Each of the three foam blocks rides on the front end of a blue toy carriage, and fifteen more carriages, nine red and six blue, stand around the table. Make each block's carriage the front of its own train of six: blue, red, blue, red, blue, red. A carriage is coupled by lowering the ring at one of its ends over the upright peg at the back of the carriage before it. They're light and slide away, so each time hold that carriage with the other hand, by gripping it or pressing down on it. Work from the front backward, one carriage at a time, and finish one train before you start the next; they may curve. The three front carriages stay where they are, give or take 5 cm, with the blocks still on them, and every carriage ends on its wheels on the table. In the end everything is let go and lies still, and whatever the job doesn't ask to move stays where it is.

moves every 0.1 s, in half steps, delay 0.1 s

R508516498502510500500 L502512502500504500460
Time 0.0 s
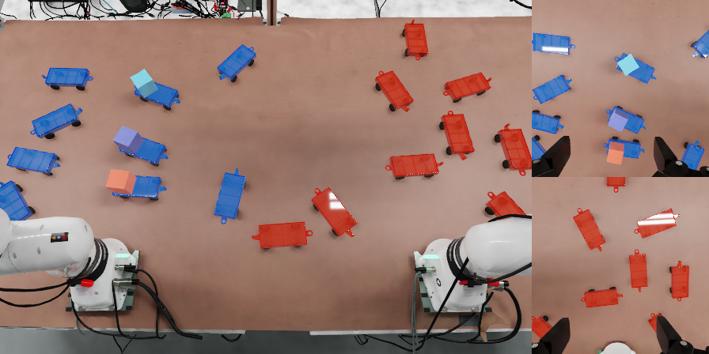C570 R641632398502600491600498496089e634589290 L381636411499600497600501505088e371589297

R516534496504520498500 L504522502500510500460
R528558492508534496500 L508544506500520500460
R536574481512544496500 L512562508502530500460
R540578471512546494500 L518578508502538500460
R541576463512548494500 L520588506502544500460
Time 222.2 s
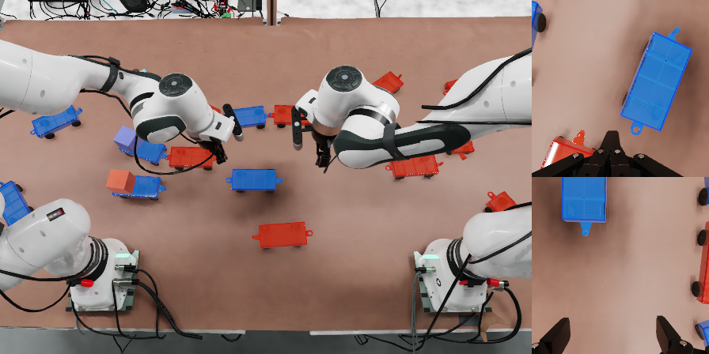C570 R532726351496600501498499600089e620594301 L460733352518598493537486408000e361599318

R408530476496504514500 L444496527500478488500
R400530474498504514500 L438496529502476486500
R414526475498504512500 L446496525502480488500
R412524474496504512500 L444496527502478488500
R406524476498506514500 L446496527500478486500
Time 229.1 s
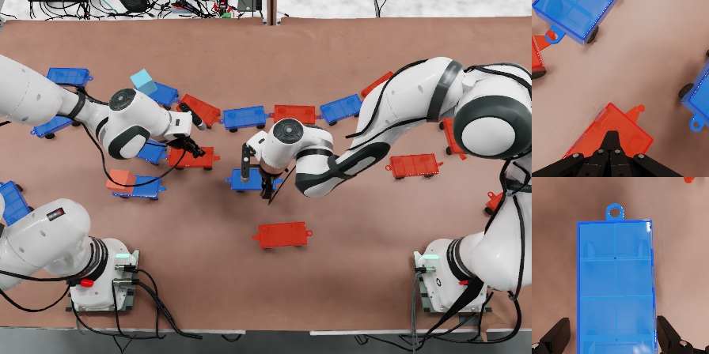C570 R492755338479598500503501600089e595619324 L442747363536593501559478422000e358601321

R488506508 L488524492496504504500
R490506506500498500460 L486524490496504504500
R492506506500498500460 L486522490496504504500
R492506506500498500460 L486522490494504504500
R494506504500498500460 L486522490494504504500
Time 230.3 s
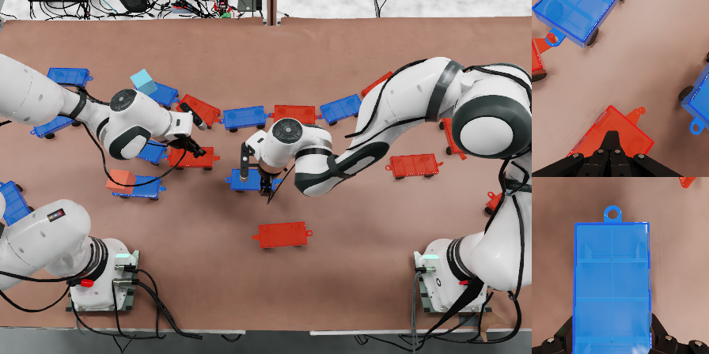C570 R491755340478598500502500600072e595620324 L443747363536593501559478422000e359601322

R500472500 L486522490494504504500
R500444500 L486522490494504504500
R504418500 L486522490494504504500
R506398510 L486522490494504504500
R510386518 L486522490494504504500
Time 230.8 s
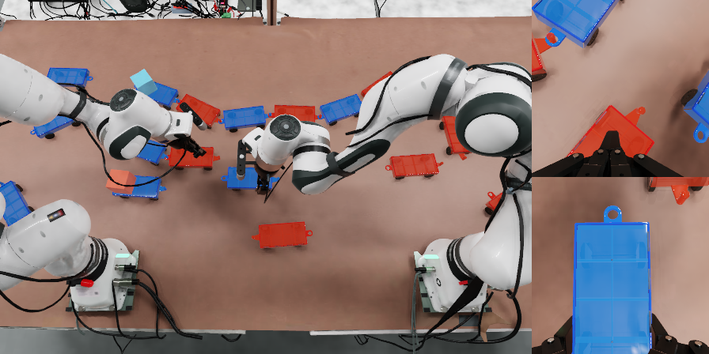C570 R488748340477597500503501600072e597618324 L443747363536593501559478422000e359601322

R512384522500496496490 L486522490494504504500
R505404540500494494490 L486522490494504504500
R497426554500494496490 L486522490494504504500
R489446562498494496490 L486522490494504504500
R483480566496494498490 L486522490494504504500
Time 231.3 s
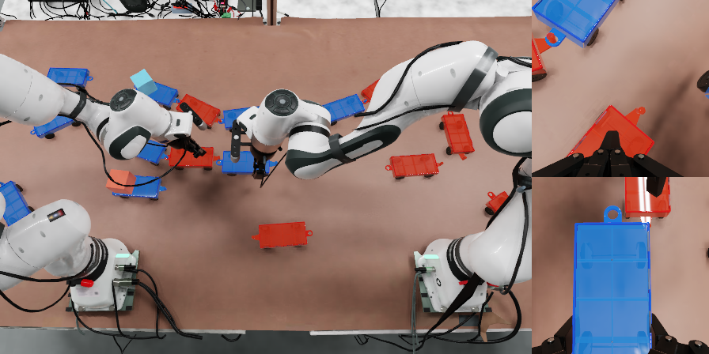C570 R486733348478598502502498600072e601614323 L443747363536593501559478422000e359601322

R477508564494492498490 L486522490494504504500
R473530560492492500490 L486522490494504504500
R475534540492492500490 L486522490494504504500
R478542520494494500490 L486522490494504504500
R484540506496494498490 L486522490494504504500
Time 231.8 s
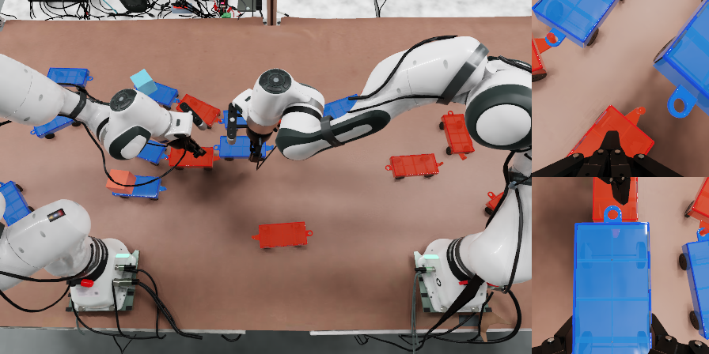C570 R484735360479598501501499600072e600619327 L443747363536593501559478422000e359601322

R490534500498494498490 L486522490494504504500
R492528500500494498490 L486522490494504504500
R494520504502494500490 L486522490494504504500
R494510504502494500490 L486522490494504504500
R494508504502494502490 L486522490494504504500
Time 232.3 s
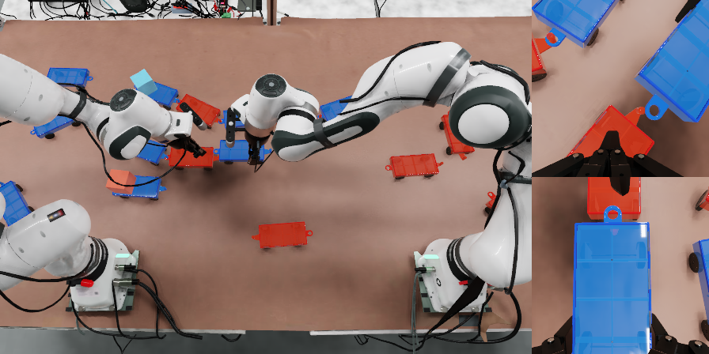C570 R483742360480598499501501600072e597625330 L443747363536593501559478422000e359601322

R494508504 L486522490494504504500
R494512504 L486522490494504504500
R494514502 L486522490494504504500
R494512502 L486522490494504504500
R494506502 L486522490494504504500
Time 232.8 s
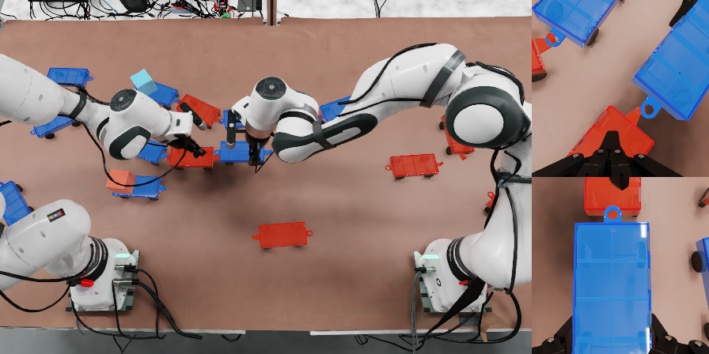C570 R483746361480598499500501600072e596626330 L443747363536593501559478422000e359601322

R494500502 L486522490494504504500
R494496502 L486522490494504504500
R494494502 L486522490494504504500
R496494502 L486522490494504504500
R498496502 L486522490494504504500
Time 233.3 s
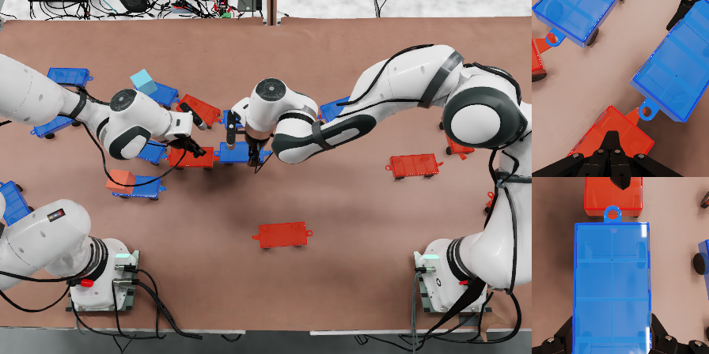C570 R482746361479598499499501600072e596627331 L443747363536593501559478422000e359601322

L486522490494504504500
L486522490494504504500
L486522490494504504500
L486522490494504504500
L486522490494504504500
L486522490494504504500
L486522490494504504500
L486522490494504504500
R506504496 L486522490494504504500
R512512496 L486522490494504504500
R512516496 L486524490494504504500
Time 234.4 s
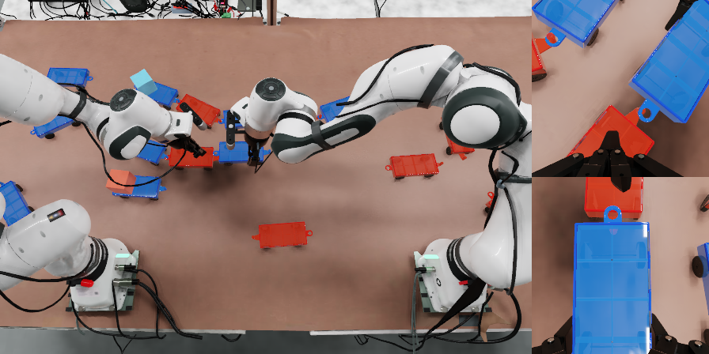C570 R482746361479598500498500600072e596627331 L443747363536593501559478422000e359601322

R512518494 L486522490494504504500
R508518492 L486522490494504504500
R506516492 L486522490494504504500
R504516492 L486522490494504504500
R504514492 L486524490494504504500
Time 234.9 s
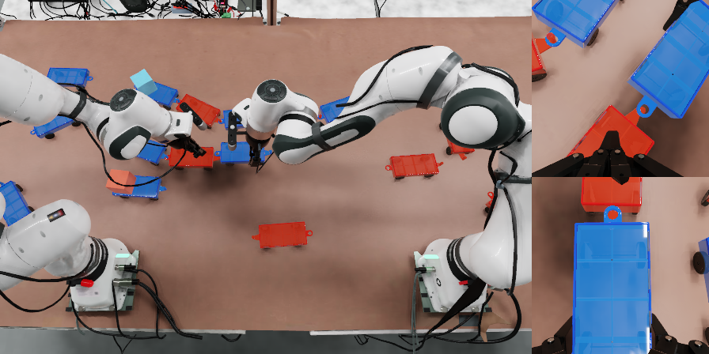C570 R483748362479598500498500600072e595627331 L443747363536593501559478422000e359601322

R504514492 L486522490494504504500
R504512492 L486522490494504504500
R504514492 L486524490494504504500
R504514494 L486524490494504504500
R504516494 L486522490494504504500
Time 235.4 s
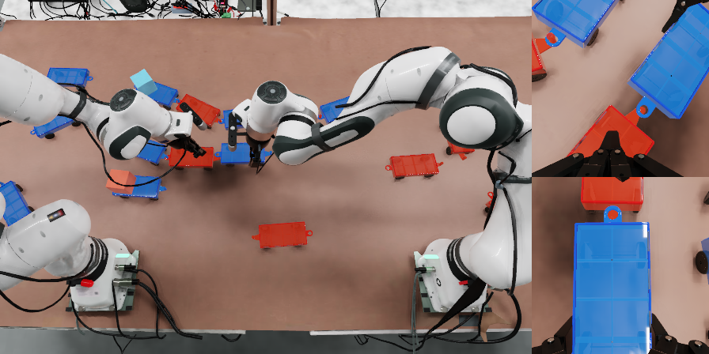C570 R483749361479598500498500600072e595628331 L443747363536593501559478422000e359601322

R504516494 L486522490494504504500
R502514494 L486522490494504504500
R502514494 L486522490494504504500
R502512494 L486522490494504504500
R502512494 L486522490494504504500
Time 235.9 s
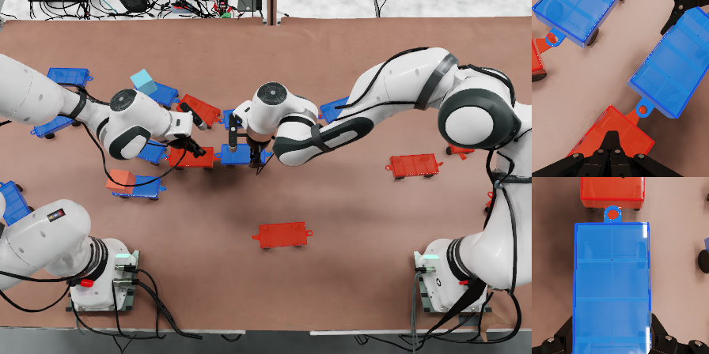C570 R483750361479598499498500600072e595629331 L443747363536593501559478422000e359601322

R502512496 L486522490494504504500
R502512496 L486522490494504504500
R502512496 L486522490494504504500
R502512496 L486524490494504504500
R502510496 L486524490494504504500
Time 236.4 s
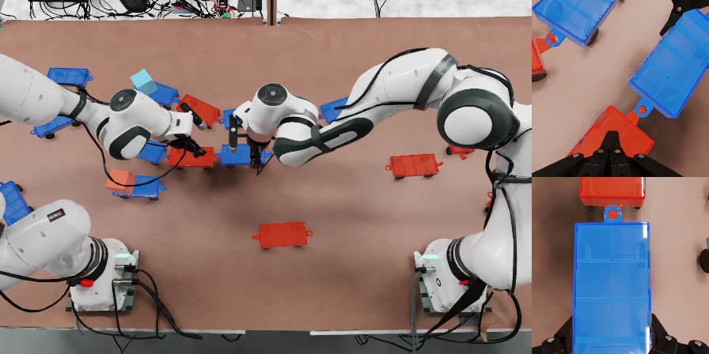C570 R483751361479598499498500600072e595629331 L443747363536593501559478422000e359601322

R502510496 L486522490494504504500
R502508496 L486522490494504504500
R502504498 L486522490494504504500
R502502498 L486524490494504504500
R502502498 L486524490494504504500
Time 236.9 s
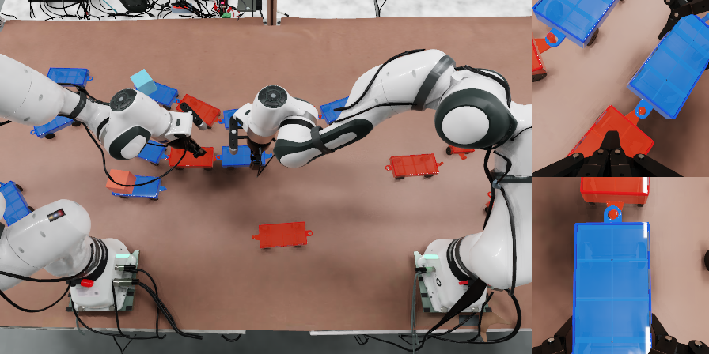C570 R483753361479598499497500600072e594630332 L443747363536593501559478422000e359601322

R500504498 L486522490494504504500
R500506498 L486522490494504504500
R500508498 L486524490494504504500
R500508498 L486524490494504504500
R500506498 L486524490494504504500
L486524490494504504500
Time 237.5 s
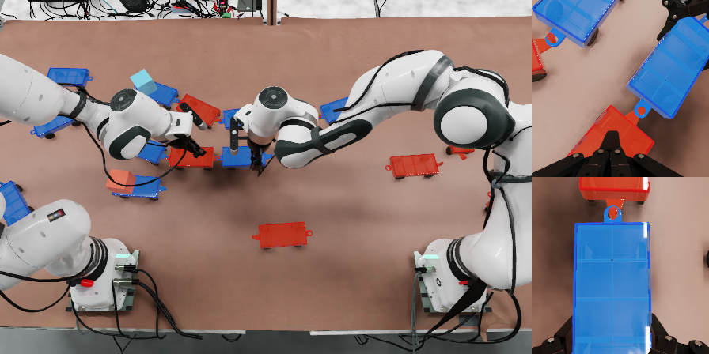C570 R483754361479598499497500600072e594631332 L443747363536593501559478422000e359601322

L486524490494504504500
L486524490494504504500
L486524490494504504500
L486524490494502504500
L486524490494502504500
L486522490494504504500
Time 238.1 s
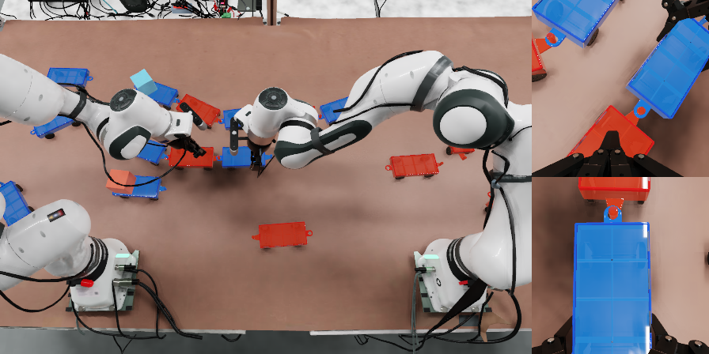C570 R483755361479598499498500600072e594631332 L443747363536593501559478422000e359601322

L486522490494502504500
L486522490494502504500
L486522490494502504500
L486522490494502504500
L486522490494502504500
R502500500500500498517 L486522490494502504500
R502500500500500498517 L486522490494502504500
R502500500500500498517 L486522490494502504500
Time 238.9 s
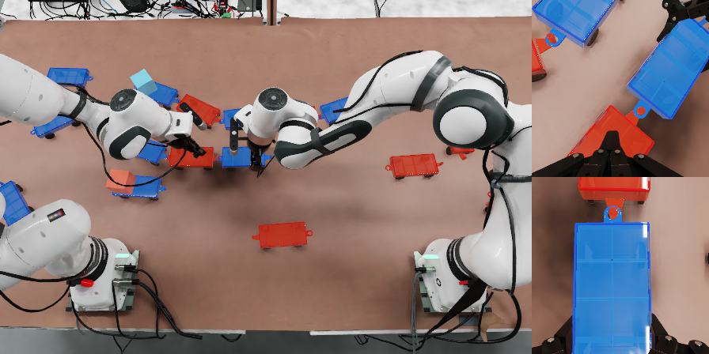C570 R483755360479598499498500600074e594631332 L443747363536593501559478422000e359601322

R502500502500500500514 L486522490494502504500
R502500502 L486522490494502504500
L486522490494502504500
L486522490494502504500
L486522490494502504500
L486522490494502504500
L486522490494502504500
L486522490494502504500
R500484502 L486524490494502504500
R500470500 L486522490494502504500
R500440500 L484512492494502504500
R502412500 L482500494494502504500
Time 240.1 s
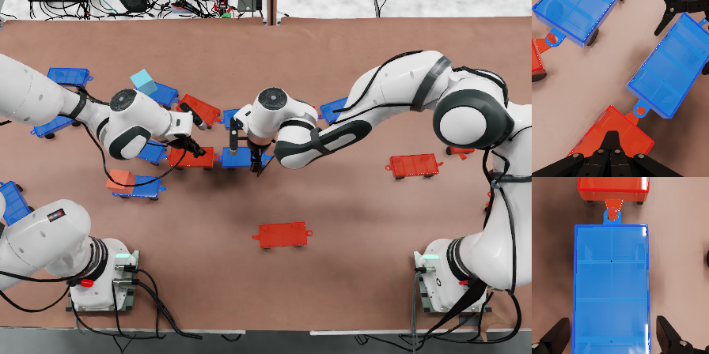C570 R482753361478598500498500600089e595629332 L443747363536593501559478422000e358601321

R506420498 L482498494494502504500
R548414499498510496500 L486474496496502504500
R586412495496518496500 L490454496496504504500
R612430492494524494500 L512448494496502504500
R628446490496526494500 L528452492496500504500
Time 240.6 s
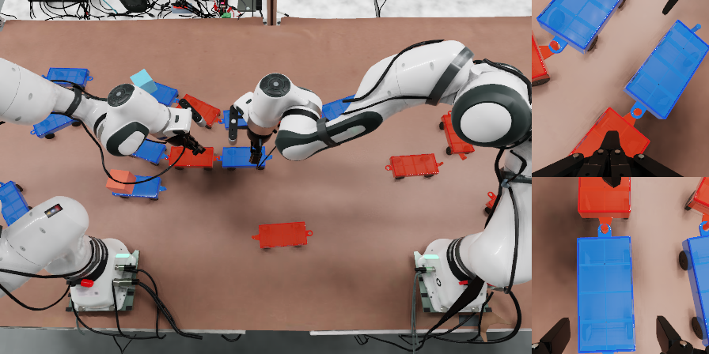C570 R487739364479598502504499600089e600622329 L443741363536593501558478421000e355600318

R630462486496526494500 L544460491496498506500
R600476480496520496500 L538472493496498506500
R594482478496520498500 L546478499496496506500
R592484480496522498500 L554484503496494506500
R600484484496524498500 L568486505496494506500
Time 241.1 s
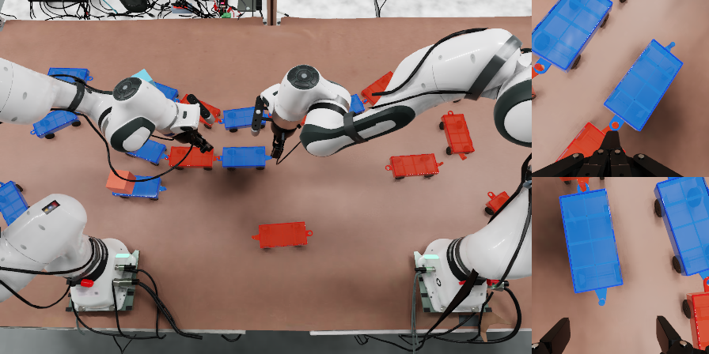C570 R506736365483598504518499598089e610610324 L453735361537593500557477421000e357598316

R584484487498520500500 L554492505496494506500
R588482488498520500500 L554492509496494508500
R592484488498522500500 L554494511498492508500
R600484490498526498500 L562492513498492508500
R582486491500520500500 L548496511498492508500
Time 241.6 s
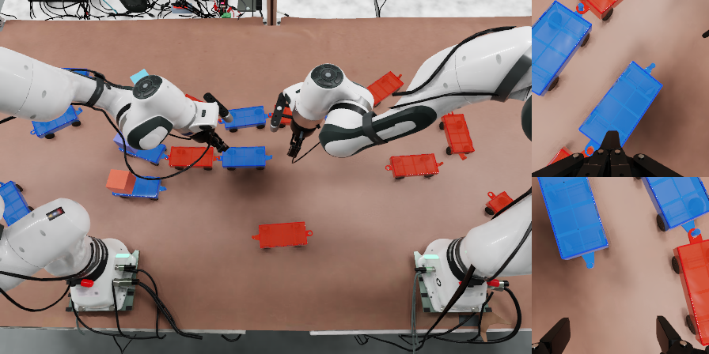C570 R521735366485599504530501595089e616604318 L467732360537593500558477422000e364598318

R586484491500522500500 L532510511496494508500
R588484490500524500500 L512524514496494508500
R600486492500526498500 L502536514496494508500
R584486495502520498500 L498534514496494506500
R586486495502520498500 L498534510496494504500
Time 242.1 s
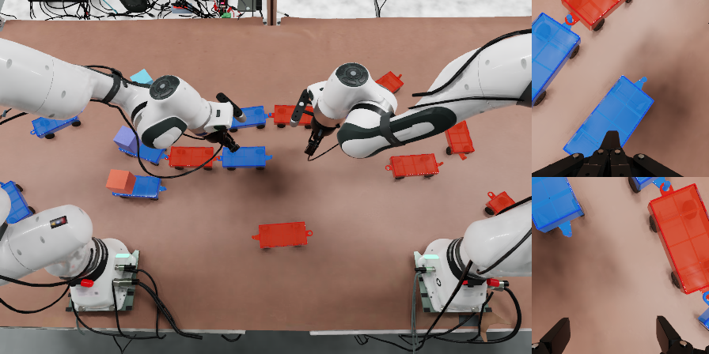C570 R535735366487599505542501591089e621599312 L472733360536593501559478422000e370599319

R588486494500522498500 L498532510496496502500
R598486496500524498500 L496536508
R582486499502518498500 L494534506
R586486501504516498500 L496528504
R590488498504516498500 L498524504
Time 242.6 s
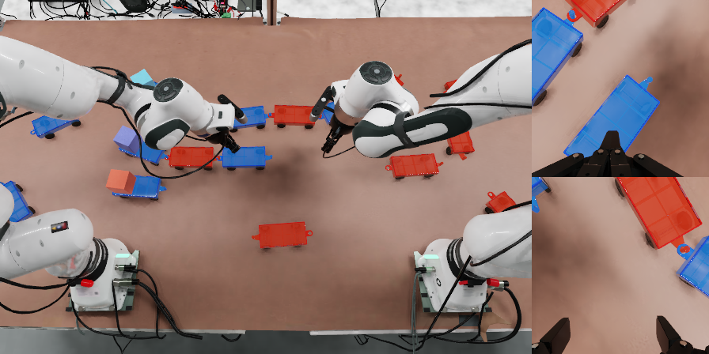C570 R551735367490599505555502583089e624594304 L472736361535594502560479423000e373599320

R600488500502520498500 L498522502
R586488501504514498500 L498522504
R588488502504516498500 L496522502
R590488502504518498500 L496522502
R600488504504520498500 L498522502
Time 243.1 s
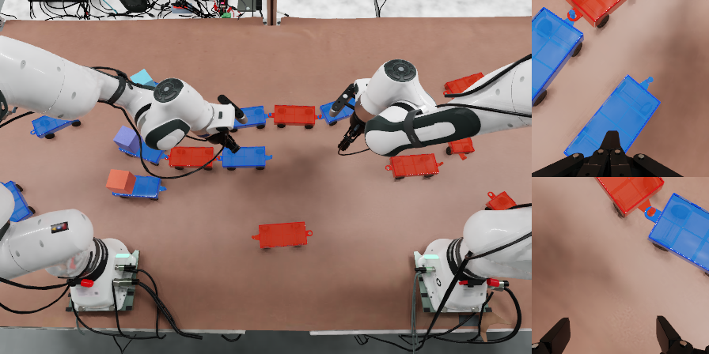C570 R565735367491599504566503575089e624591296 L473736361535594502560479423000e374599320

R584488505506514496500 L498522502
R588488506506516496500 L498522502
R592490506506518496500 L496522502
R604490508504520498500 L496522502
R588490508504516498500 L500520500
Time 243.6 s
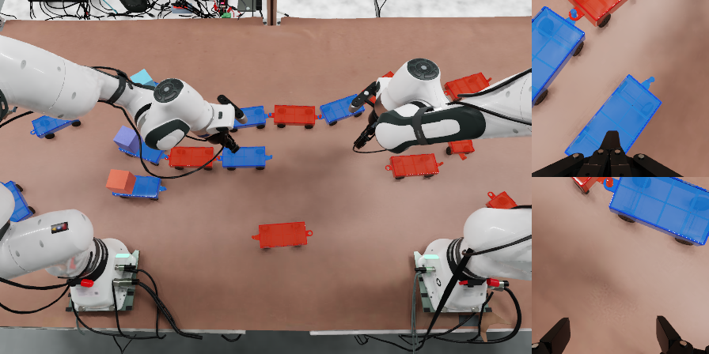C570 R580735368493600504575502566089e623590290 L472737361535594502561479424000e374600320

R590488508504516498500 L502518498
R590488506504518498500 L504516498
R600488506502520498500 L504516498
R584488503502514498500 L502516498
R588488502502516498500 L502516498
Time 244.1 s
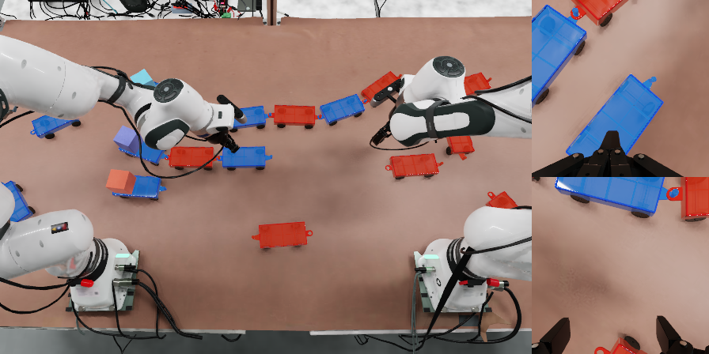C570 R596735370495600505583501556089e623589286 L472737361535594502561479424000e374600321

R590488500500518498500 L502516498
R600488500500520498500 L502516498
R582488499500516498500 L502516498
R584488499500516498500 L502514498
R588488498500516498500 L502512498
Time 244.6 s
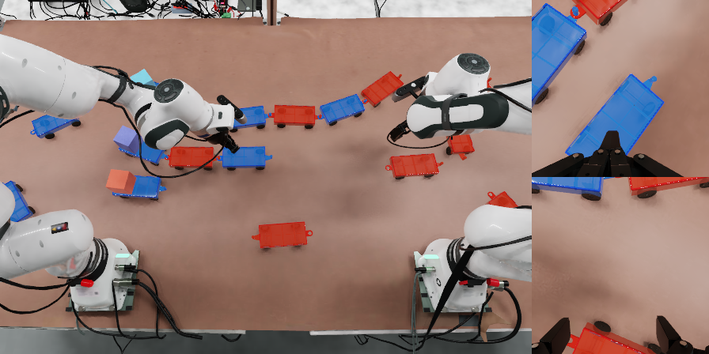C570 R610735371497600505589501546089e625589285 L472738361535594502561479424000e373600322

R598486498498520498500 L502508500
R584488497500514498500
R586488497500514498500
R590488498498516498500
R600488498498518496500 L496500500
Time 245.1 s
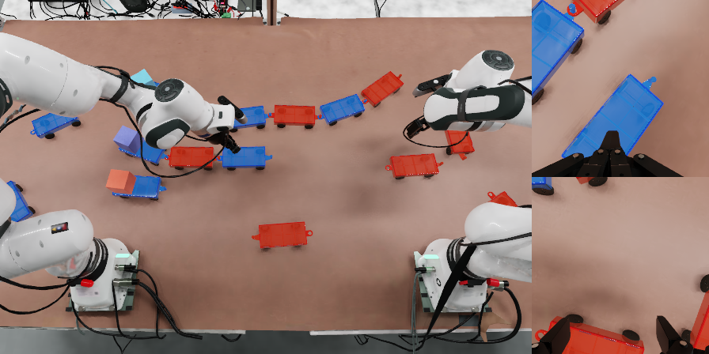C570 R625735373497600504594501533089e627588286 L473739361536593500561476424000e372602324

R584488499498514496500 L496500500
R584490501498514498500 L494500500
R584492505498516498500 L496500500
R594492506498520498500
R576494509498516500500
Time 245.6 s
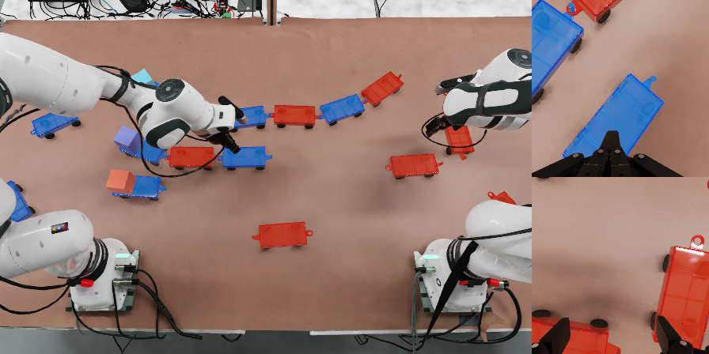C570 R640735372499600503597500523089e630588286 L473739361535594500561477424000e373602324

R576500509496518500500
R576506513496520502500
R580512513496522502500 L496498500
R570512513496518504500
R554526513496514504500
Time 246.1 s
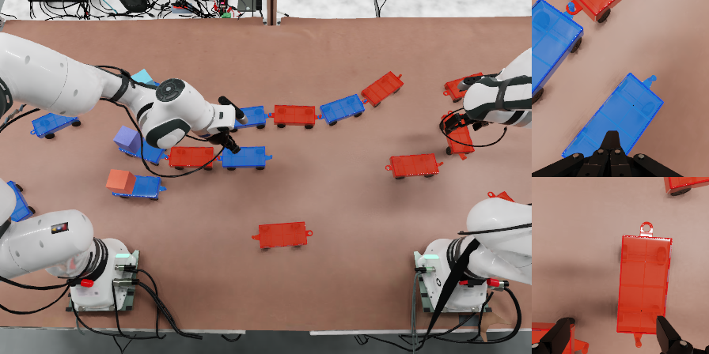C570 R657735373501600502600499510089e635589289 L473739361535594499561477424000e373602324

R536534511496510504500
R524538512498508502500
R518536512
R514530514
R512526512
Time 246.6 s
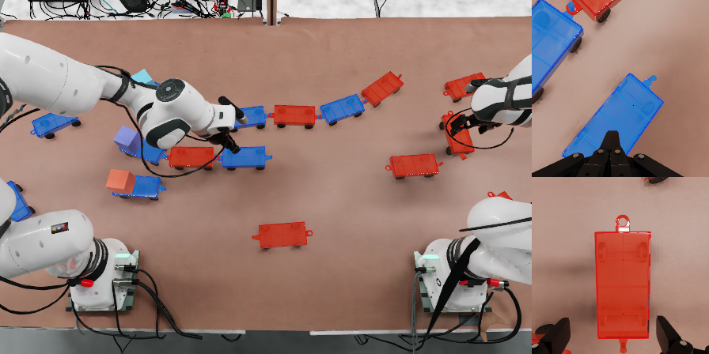C570 R661740373501600500600499505089e640590293 L472739361535594499561477424000e373602324

R510522512
R508522512
R508522512
R508522512
R506516512
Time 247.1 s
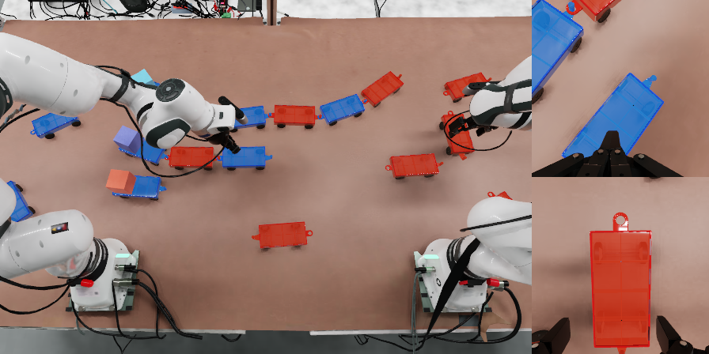C570 R662743373501600500600499505089e643592296 L472739361535594499561477424000e373602324

R506510512
R506506512
R506504510
R506502510
R506502510
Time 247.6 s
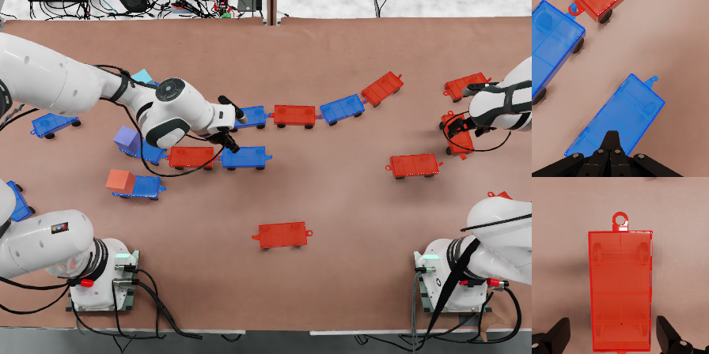C570 R662745373500600500600500505089e645592298 L472739361535594500561478424000e373602324

R506502510
R506502510
R506502508
R506504508
R504504506
R502504504
R500502504
hold
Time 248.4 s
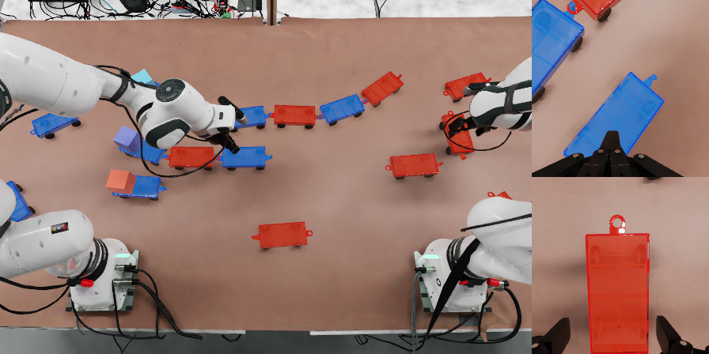C570 R662745374500600500600500505089e645592298 L472739361534594500561478424000e373602324

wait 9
R506502496 L502508500
R512502492 L502516500
R512504494 L502522502
R508506494 L502528502
R504510496 L506530502
R502510496 L510532500
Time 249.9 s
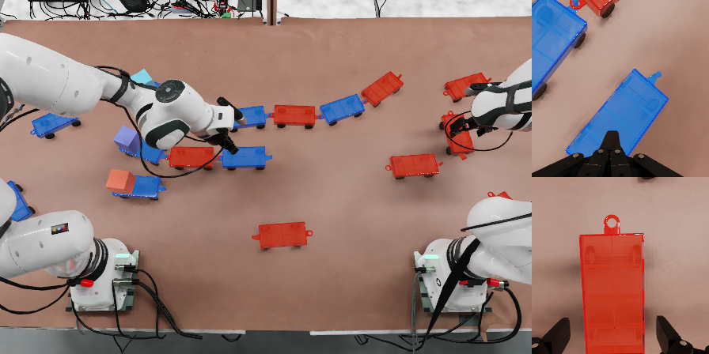C570 R664746374500600501600500504089e646593299 L471741361534594500561478424000e374602324

R500514496 L512532500
R500518496 L514532498
R500520498 L514532498
R498524498 L516534498
R498526498 L516534498
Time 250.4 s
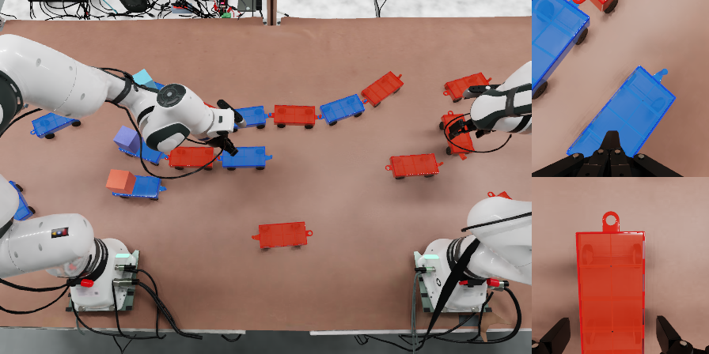C570 R664748374500600501600500505089e648594300 L470744362533594501562479424000e376603325

R496528500 L516534498
R496522500 L518530498
R496520502 L518530498
R496518502 L518528498
R496518502 L518528500
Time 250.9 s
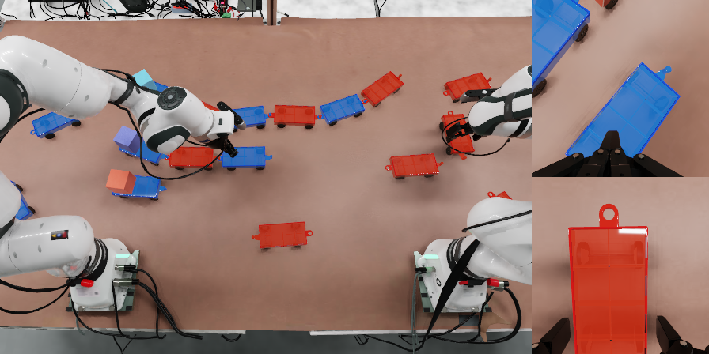C570 R664753373500600500600500505089e651596304 L470746361533594501562480424000e377603325

R496516502 L520526500
R496514502 L520528500
R496512502 L520528500
R496508502 L520528500
R496504502 L520528500
